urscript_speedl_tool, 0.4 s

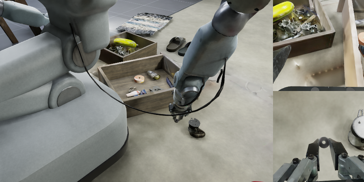R 178 686 732, 1 94 35, 100 0 -4, 18. L -223 551 1266, 72 57 40, 49 -1 -87, 101. Camera 775, 0 59 81, 100 0 0

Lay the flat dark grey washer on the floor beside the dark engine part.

speedl(in_tool([-0.075, 0.045, 0.058, -0.03, 0.00, 0.10]), a=5) # right
rq_move(255) # right
speedl(in_tool([0.000, 0.000, 0.000, 0.00, 0.00, 0.00]), a=5) # left
rq_move(0) # left
